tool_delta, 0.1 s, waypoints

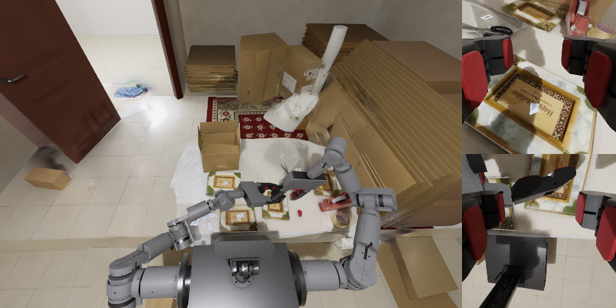R 329 997 509, -16 98 13, 99 15 5, 106. L 346 1136 611, 87 41 26, 35 -15 -93, 76. Camera 1256, 1 77 64, 100 -2 0

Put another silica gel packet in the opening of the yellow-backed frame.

R498499502499500499499 L512499496500501501530
